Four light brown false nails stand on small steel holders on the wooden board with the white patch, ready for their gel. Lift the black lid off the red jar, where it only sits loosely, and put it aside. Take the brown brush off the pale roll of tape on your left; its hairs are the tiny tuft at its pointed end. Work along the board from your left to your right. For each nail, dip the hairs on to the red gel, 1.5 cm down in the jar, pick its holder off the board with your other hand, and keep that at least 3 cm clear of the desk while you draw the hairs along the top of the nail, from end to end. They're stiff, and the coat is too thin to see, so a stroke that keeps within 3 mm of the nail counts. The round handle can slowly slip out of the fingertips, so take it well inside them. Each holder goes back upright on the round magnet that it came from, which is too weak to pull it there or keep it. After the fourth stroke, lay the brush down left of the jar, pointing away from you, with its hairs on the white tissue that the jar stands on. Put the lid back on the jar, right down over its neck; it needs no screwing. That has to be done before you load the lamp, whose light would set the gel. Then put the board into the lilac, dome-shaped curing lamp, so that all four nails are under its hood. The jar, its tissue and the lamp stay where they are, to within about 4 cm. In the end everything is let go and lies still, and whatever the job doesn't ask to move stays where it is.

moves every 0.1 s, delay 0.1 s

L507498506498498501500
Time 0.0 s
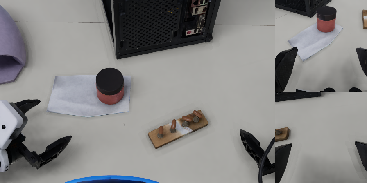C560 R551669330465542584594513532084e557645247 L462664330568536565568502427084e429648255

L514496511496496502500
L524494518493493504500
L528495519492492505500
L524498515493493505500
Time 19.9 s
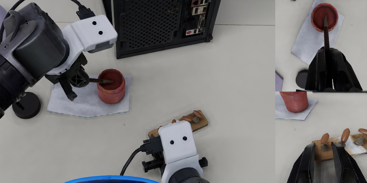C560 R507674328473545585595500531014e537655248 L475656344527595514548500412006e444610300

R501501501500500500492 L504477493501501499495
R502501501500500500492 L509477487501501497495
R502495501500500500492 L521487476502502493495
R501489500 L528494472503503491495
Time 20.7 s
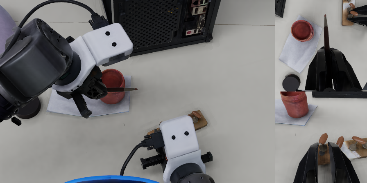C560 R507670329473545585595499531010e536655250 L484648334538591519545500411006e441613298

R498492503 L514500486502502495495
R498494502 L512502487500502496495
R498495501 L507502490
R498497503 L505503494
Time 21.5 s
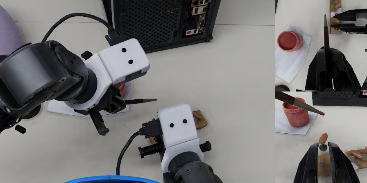C560 R506666332473545585595499531010e535655255 L490649330542588522543501410006e442616298

R497500504 L506506497
R498500502 L504505497
L503503497
L501502498
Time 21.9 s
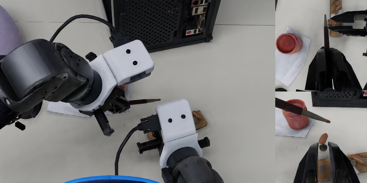C560 R506666333473545585595499531010e534655256 L492650330543588522544501410006e442615298

L501502498
L502501497
L501501498
L500501498
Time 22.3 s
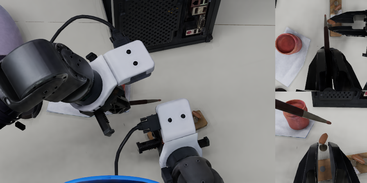C560 R505666333472545585595499531010e534655256 L492650330543588521543501410006e442615298

hold
hold
hold
hold
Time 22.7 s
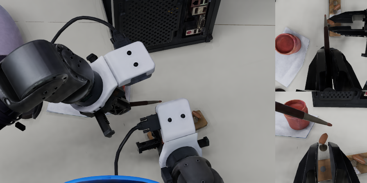C560 R505666333472545585595500531010e534655256 L492650329543588521543500410006e441615298

L499502500
L498504500
L497506500
L497506500
L498503497e491494497
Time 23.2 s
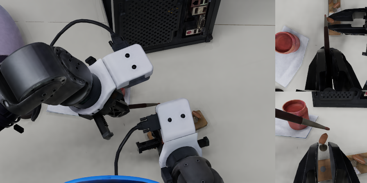C560 R505666333472545585595500531010e534655256 L492652329543588520543499410006e441615298

L498500496e491491498
L501499492
L503499491
L501498493
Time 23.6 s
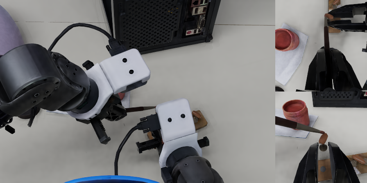C560 R505666333472545585595500531010e534655256 L491652327543588521543500410006e438614297

L501498492e494494498
L500498493e493491497
L501499492
L502500491
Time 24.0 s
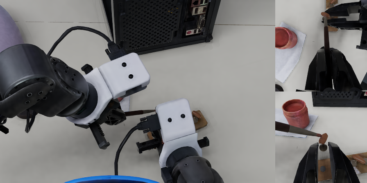C560 R505666333472545585595500531009e534655256 L490651325543588521543501410006e437612297

L501498492
L494492498e492485497
L487486505499500501495e491475496
R501503496 L479490517497498504495
